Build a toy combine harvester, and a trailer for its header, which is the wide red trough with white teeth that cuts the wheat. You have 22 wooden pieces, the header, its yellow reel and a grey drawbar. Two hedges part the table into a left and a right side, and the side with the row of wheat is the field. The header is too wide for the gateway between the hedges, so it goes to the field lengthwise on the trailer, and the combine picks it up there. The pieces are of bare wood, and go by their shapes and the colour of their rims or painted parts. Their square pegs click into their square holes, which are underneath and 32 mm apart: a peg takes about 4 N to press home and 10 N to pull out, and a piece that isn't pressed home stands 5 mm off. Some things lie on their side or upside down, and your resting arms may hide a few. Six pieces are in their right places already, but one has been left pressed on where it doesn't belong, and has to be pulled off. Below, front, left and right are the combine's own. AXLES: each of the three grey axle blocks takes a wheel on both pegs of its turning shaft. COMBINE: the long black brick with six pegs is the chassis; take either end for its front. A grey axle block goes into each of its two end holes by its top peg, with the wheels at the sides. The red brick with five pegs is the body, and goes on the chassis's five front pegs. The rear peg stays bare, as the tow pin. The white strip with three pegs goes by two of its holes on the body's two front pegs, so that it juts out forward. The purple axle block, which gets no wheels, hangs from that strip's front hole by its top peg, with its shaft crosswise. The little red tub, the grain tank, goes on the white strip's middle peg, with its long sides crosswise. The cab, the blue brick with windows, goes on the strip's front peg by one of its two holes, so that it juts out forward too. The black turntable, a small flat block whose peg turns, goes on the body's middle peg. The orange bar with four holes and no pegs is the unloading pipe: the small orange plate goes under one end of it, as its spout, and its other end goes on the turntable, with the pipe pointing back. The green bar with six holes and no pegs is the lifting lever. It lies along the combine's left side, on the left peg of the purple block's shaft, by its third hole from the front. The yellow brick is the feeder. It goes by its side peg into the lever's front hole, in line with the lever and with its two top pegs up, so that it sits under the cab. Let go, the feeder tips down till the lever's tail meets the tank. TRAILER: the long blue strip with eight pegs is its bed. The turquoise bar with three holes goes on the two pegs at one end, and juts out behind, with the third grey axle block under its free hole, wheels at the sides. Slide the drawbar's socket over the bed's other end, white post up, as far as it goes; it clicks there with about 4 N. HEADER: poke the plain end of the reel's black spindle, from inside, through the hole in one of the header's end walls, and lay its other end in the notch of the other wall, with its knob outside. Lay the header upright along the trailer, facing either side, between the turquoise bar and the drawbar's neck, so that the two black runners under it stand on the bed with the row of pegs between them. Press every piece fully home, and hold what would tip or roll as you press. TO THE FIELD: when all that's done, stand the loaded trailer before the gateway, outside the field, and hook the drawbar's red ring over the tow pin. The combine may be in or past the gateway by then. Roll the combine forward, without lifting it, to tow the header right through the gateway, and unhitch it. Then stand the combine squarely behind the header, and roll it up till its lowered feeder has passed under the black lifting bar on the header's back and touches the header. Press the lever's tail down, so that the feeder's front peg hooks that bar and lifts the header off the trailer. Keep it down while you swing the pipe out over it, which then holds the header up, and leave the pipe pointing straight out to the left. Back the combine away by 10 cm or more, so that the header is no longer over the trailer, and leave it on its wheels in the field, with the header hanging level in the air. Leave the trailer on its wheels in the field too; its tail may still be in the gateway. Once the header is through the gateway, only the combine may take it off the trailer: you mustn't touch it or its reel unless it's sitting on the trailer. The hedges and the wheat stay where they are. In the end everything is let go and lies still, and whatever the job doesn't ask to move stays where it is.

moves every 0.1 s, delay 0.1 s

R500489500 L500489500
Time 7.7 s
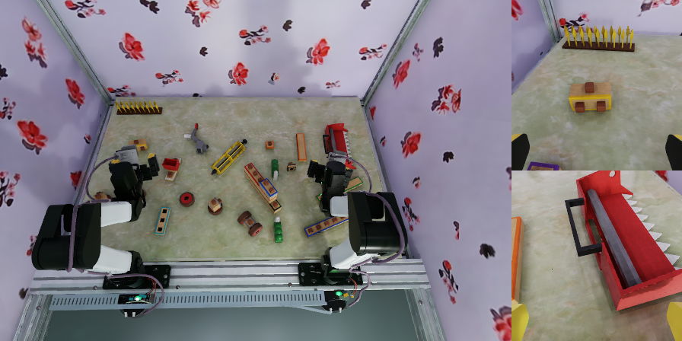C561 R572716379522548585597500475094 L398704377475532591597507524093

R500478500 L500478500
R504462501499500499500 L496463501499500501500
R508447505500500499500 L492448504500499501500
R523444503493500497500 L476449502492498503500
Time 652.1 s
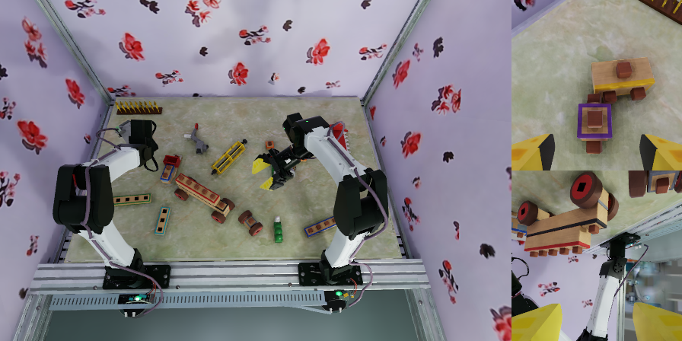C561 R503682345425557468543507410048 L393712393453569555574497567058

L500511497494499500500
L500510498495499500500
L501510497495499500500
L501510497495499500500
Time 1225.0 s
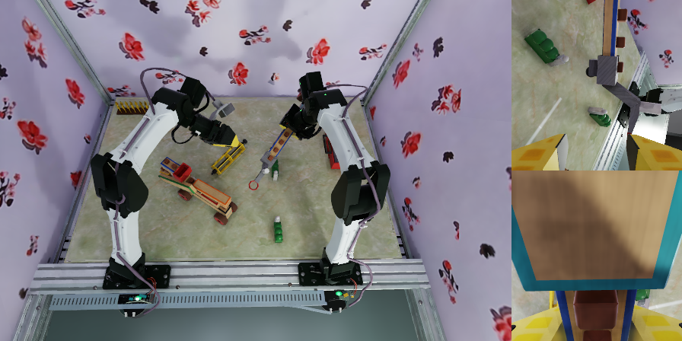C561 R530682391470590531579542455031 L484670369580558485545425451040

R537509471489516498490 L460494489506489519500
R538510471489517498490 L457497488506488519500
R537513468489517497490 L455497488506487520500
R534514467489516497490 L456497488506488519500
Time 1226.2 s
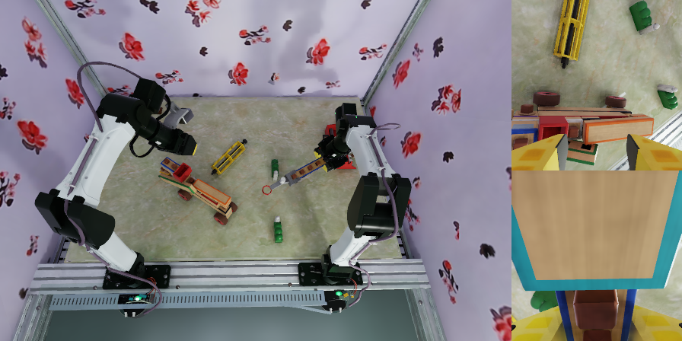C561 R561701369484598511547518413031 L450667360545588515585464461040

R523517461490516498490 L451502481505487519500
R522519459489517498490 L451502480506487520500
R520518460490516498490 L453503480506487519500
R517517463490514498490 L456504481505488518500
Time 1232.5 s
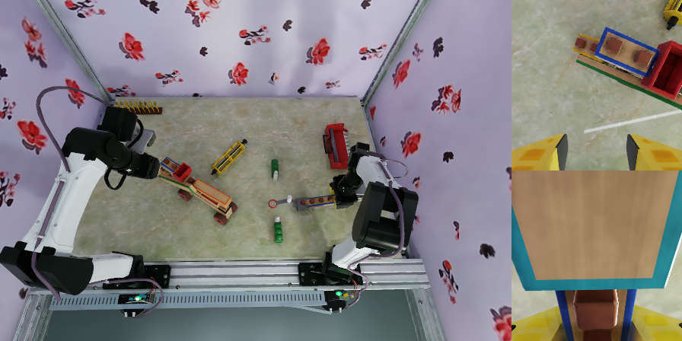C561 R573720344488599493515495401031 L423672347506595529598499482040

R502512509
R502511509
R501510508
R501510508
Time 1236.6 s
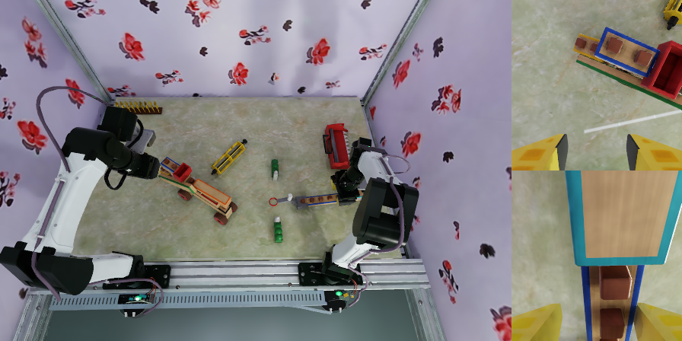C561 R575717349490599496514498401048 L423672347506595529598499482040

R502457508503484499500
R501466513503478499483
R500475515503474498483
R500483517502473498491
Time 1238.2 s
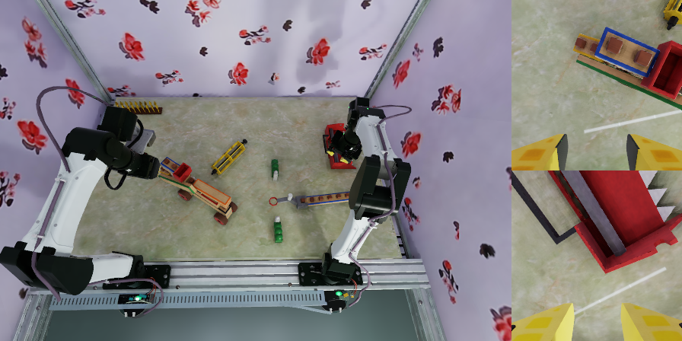C561 R575705382495599512586510451031 L423672347506595529598499482040

R495495538510470491500
R495497538510472491500
R495497534509475492500
R496497530508478493500
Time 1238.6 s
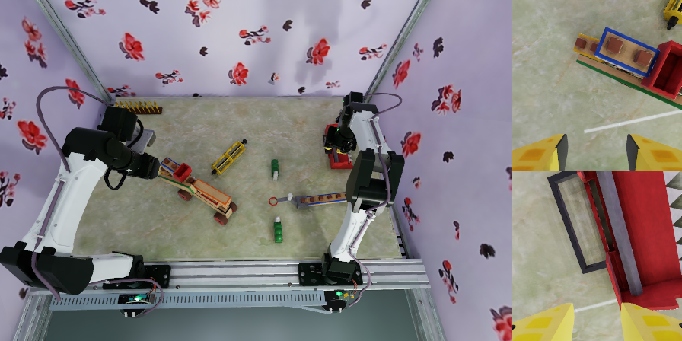C561 R574707391497599517597507475031 L423672347506595529598499482040

R498494523507484494500
R499495519506488495500
R498495518506490496500
R498497518506491496500
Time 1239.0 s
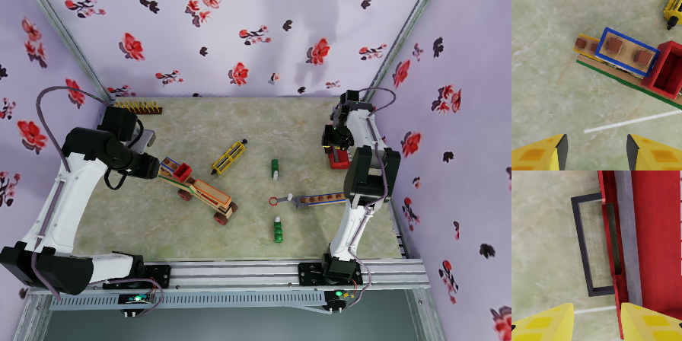C561 R573709395498598519599504488031 L423672347506595529598499482040

R497497518505491496500
R497497517505492496500
R497497517505492497500
R498496517506492497500
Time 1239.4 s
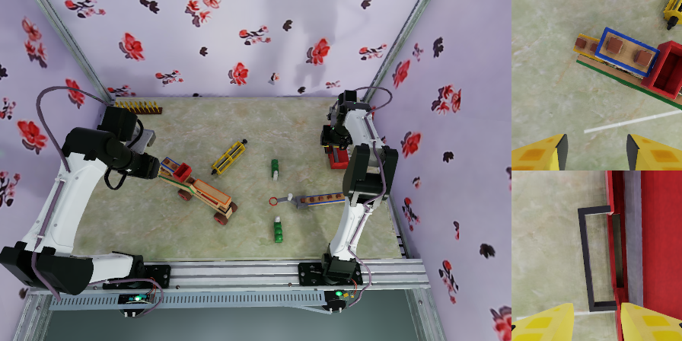C561 R573711397498598520600503494031 L423672347506595529598499482040

R498494515505494497500
R498492513505495498500
R498491511504496498500
R498490511504497498500
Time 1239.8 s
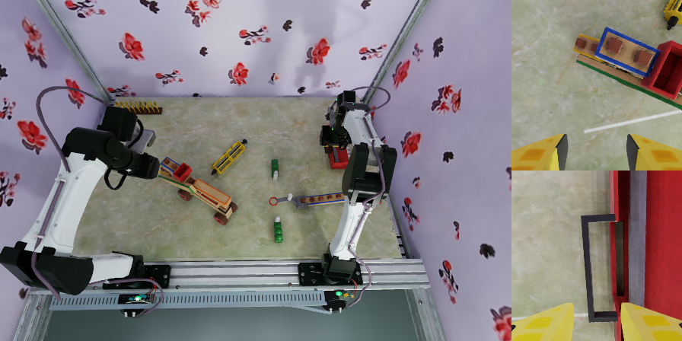C561 R573712399498598521600502498031 L423672347506595529598499482040

R498491510504497498500
R498491510504497498500
R498491509504497498500
R498491509504497498500
R498492509504497498500
R498492508504497498500
R498492508503497498500
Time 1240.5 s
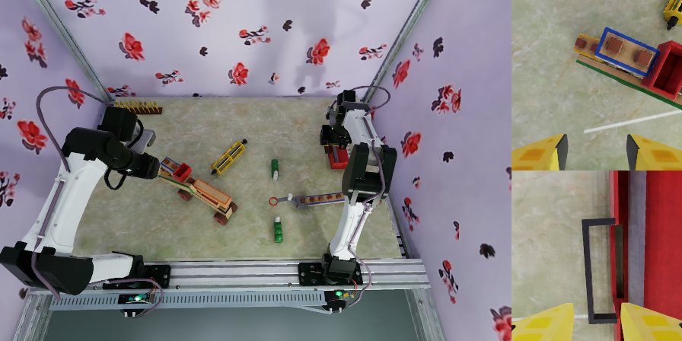C561 R573712399498598522600502498031 L423672347506595529598499482040

R498492508503497498500
R498492507503497498500
R498492507503497498500
R498492507503497498500
R498492507503497498500
R498492507503497498500
R498492507503498499500
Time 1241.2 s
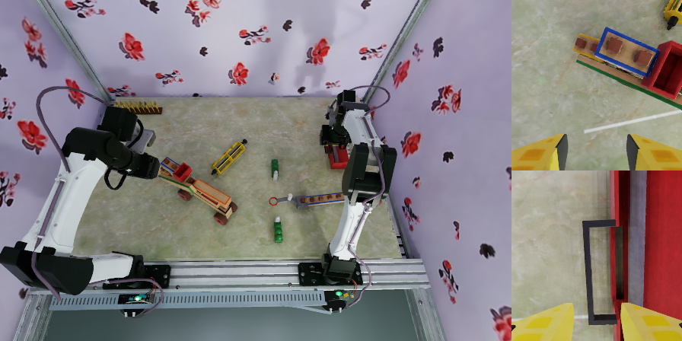C561 R572711400499597523600501499031 L423672347506595529598499482040

R500493506
R501496504
R501497502
R501498502
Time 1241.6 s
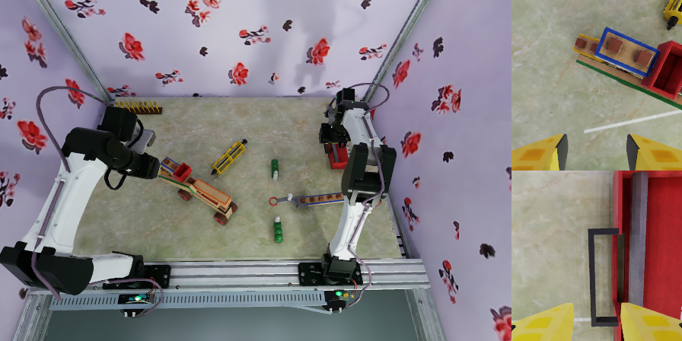C561 R572710401499597524600501500031 L423672347506595529598499482040

R501498502
R501498502
R501498502
R501498502
R501498502
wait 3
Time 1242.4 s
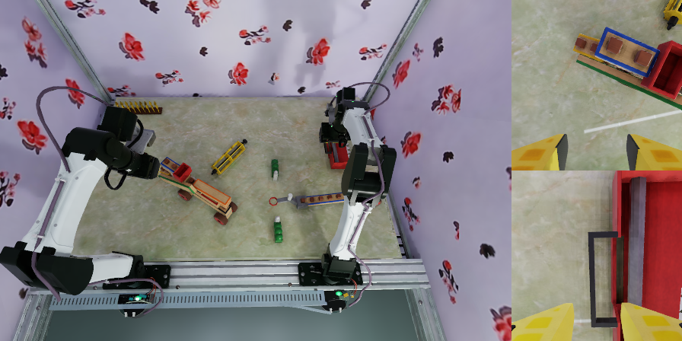C561 R572709401499597525600501501031 L423672347506595529598499482040

hold
R499509501
R498516502
R498523503
R497528501
R496528499498500500500
R496522498
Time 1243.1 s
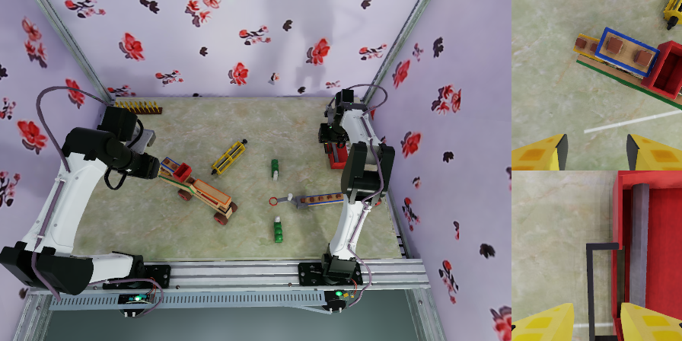C561 R572713403499596526600501501031 L423672347506595529598499482040

R497517499
R497516499
R498517498
R498518496
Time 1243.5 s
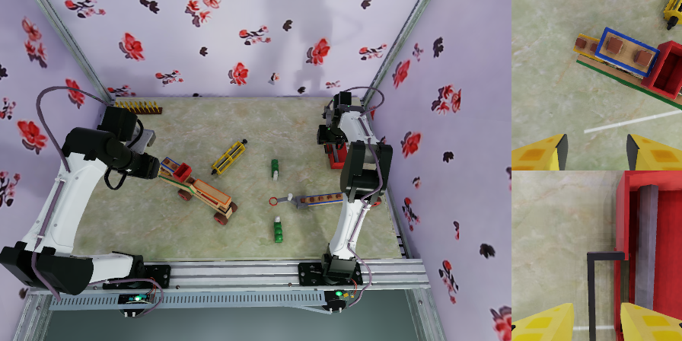C561 R572716405499596527600500501031 L423672347506595529598499482040

R498519495
R497519495
R498516495
R497513494
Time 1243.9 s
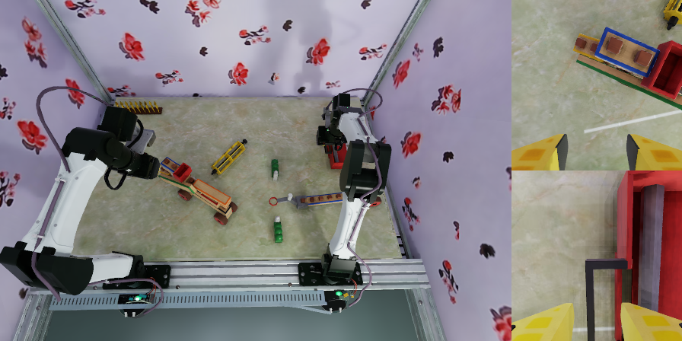C561 R572719405499596527600500501031 L423672347506595529598500482040

R497511494
R497510494
R497510493
R497510493
R497510493
R497510493
R498510493
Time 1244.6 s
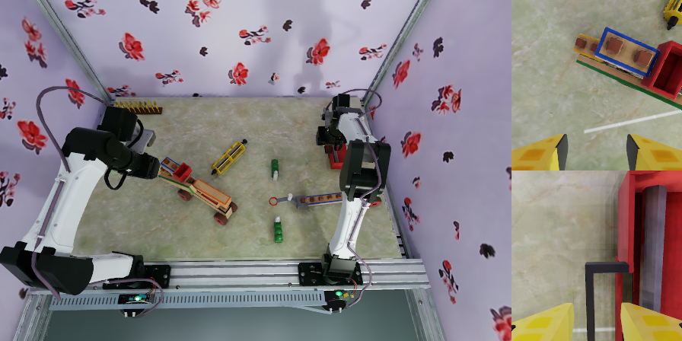C561 R572720406500596527600500501031 L423672347506595529598500482040

R498509494
R499506496
R499504497
R499504497
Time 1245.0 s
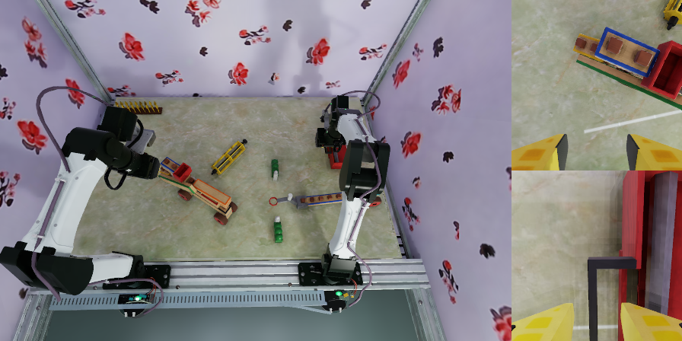C561 R571721405499597526600500501031 L423672347506595529598500482040

R499503497
R500503497
R500502498
hold
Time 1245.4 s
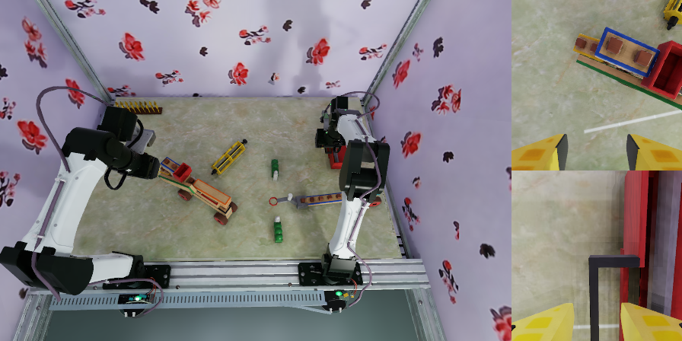C561 R571722404499597526600500501031 L423672347506595529598500482040

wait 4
R500501499500501500469
R500500499500501500469
R500500500500500500488
hold
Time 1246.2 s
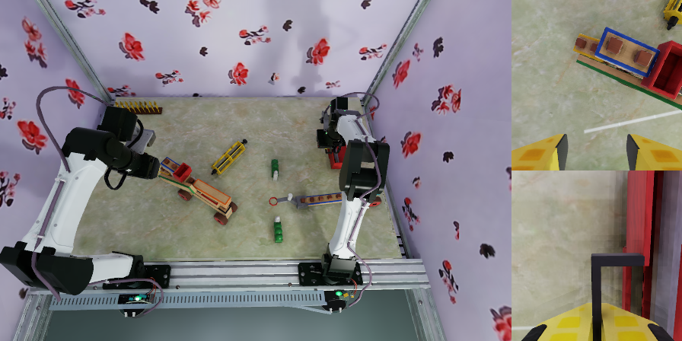C561 R571722404499597525600500501004 L423672347506595529598500482040

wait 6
R500492500
R500484500
R499474499500501500498
R499463498500502500498
R495456490499509501498
R492452480498516502498
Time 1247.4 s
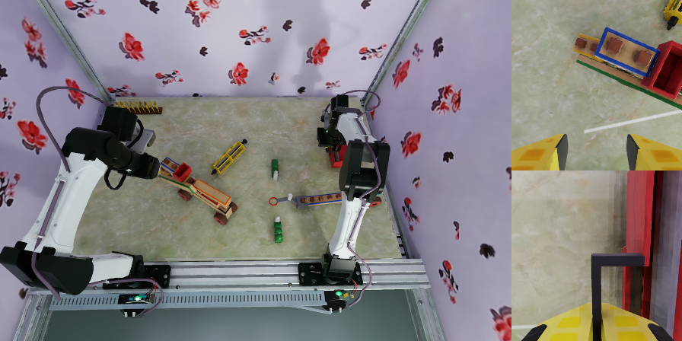C561 R571720404500597525600500500004 L423672347506595529598500482040

R490453469497522502498
R490451466498525502498
R492455463498527501498
R494464459496528501498
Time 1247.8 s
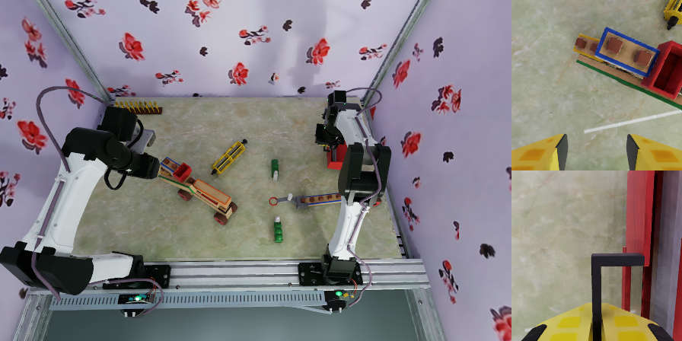C561 R567711399502598522598502481004 L423672347506595529598500482040

R495472456495529501498
R496475455496529500498
R497475455497530500498
R497473457498530499498
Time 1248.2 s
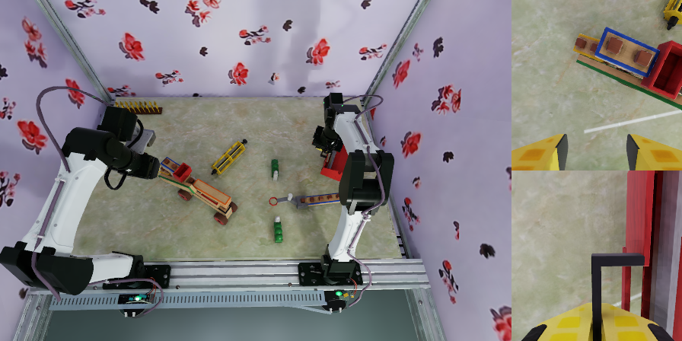C561 R565707389506598516590502456004 L423672347506595529598500482040

R499475457499530499498
R499477456499530498498
R501480454498530497498
R501480455499530497498
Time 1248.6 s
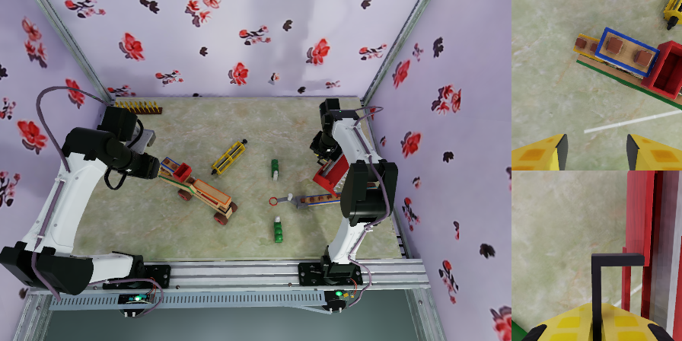C561 R563704378510599513575501434004 L423672347506595529598500482040

R502483454499530496498
R504484453500530496498
R505486453500530495498
R506487454500530495498
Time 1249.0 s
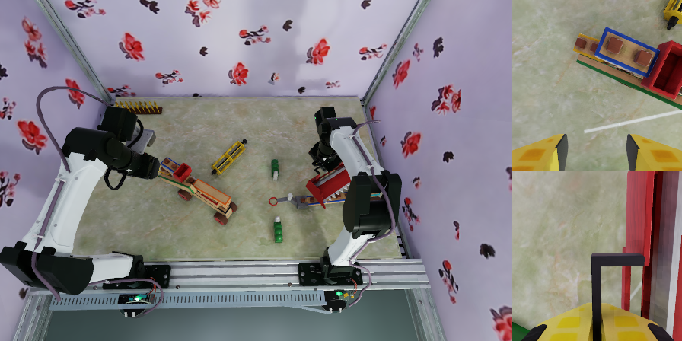C561 R561703368515598509554500416004 L423672347506595529598500482040

R506488465500522496498
R507490467500520496498
R507491468500518495498
R506492467500517495498
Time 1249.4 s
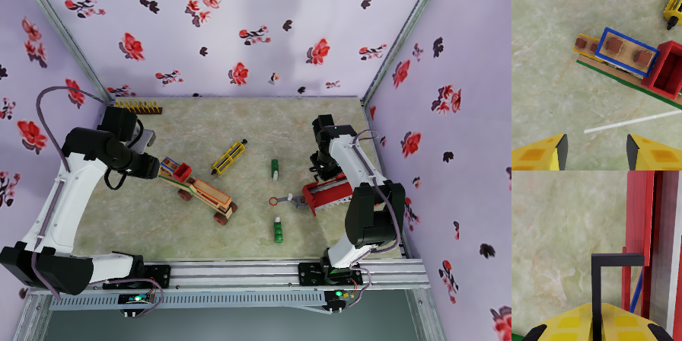C561 R562703360519598506534500406004 L423672347506595529598500482040

R506490473500513496498
R507492476500511496498
R508494478500509496498
R507496478499508496498
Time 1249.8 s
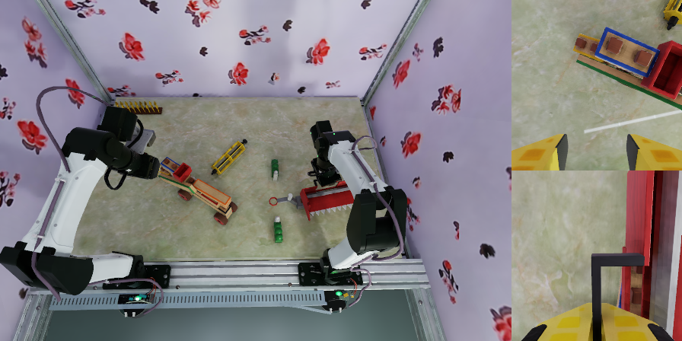C561 R562704354521598504521500402003 L423672347506595529598500482040

R506495481500507496498
R505495484501507496498
R505495484501506497498
R506493487502505497498
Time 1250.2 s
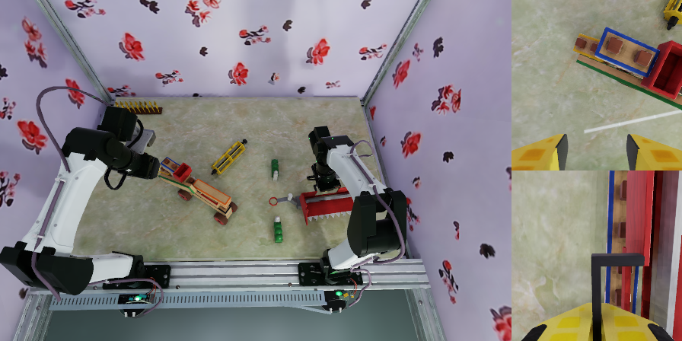C561 R562707351523597501515498401003 L423672347506595529598500482040

R506491491503504497498
R505490493503502497498
R505489494502501498498
R504489494
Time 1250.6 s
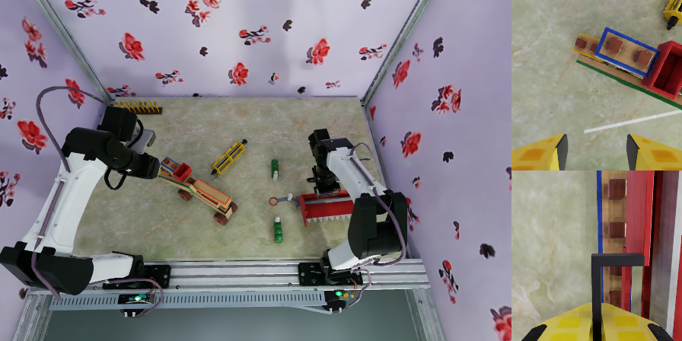C561 R562707350524597501513498401003 L423672347506595529598500482040

R505489494
R505489494
R505489494
R504489494
R504489494
R504491494
R504492494
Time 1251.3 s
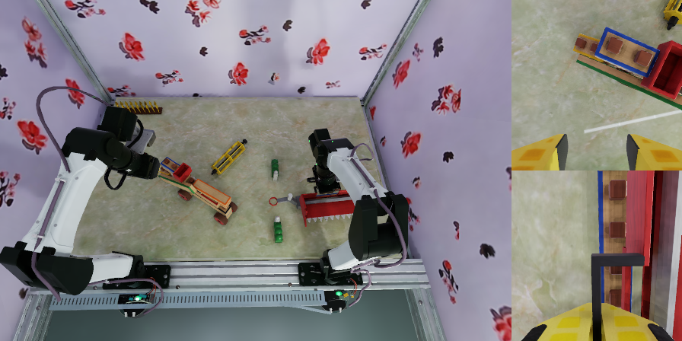C561 R562706350524597503513500401003 L423672347506595529598500482040

R504493494
R504493494
R504493494
R504493494
R504493494
R504493494
R503495494
R502498494
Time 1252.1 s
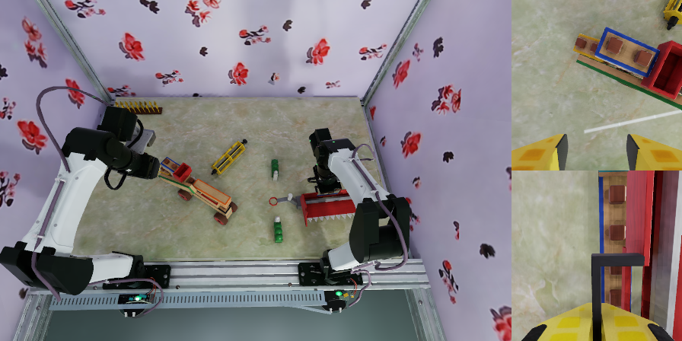C561 R563705350525597504513501401003 L423672347506595529598500482040

R502499495
R502499495
R502499495
R501499495
R501499495
R501499496
R501499497
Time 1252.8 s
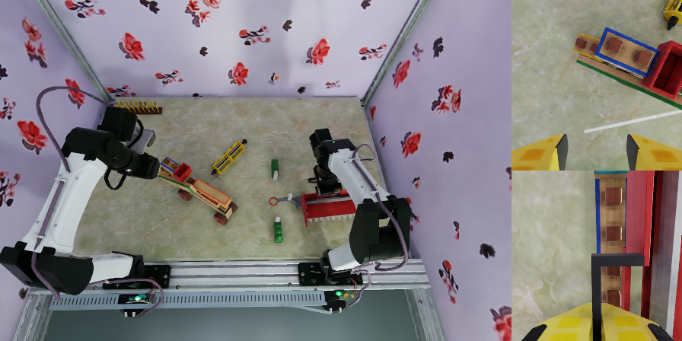C561 R563705349525597504512501401003 L423672347506595529598500482040

R501499497
R501499497
R501499497
R501499498
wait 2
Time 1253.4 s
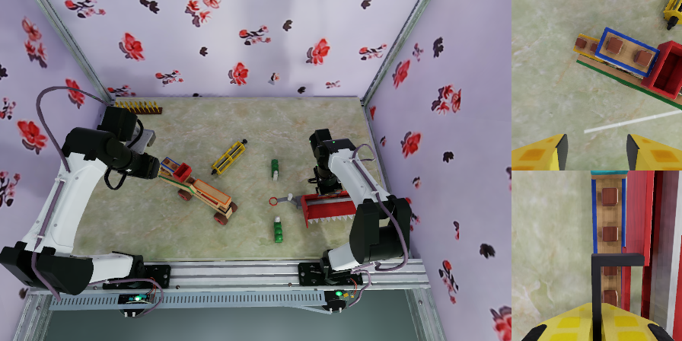C561 R563705349525597503512499401003 L423672347506595529598500482040

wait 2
R499500507
R499502513
R498503520
R498506524
R497508522
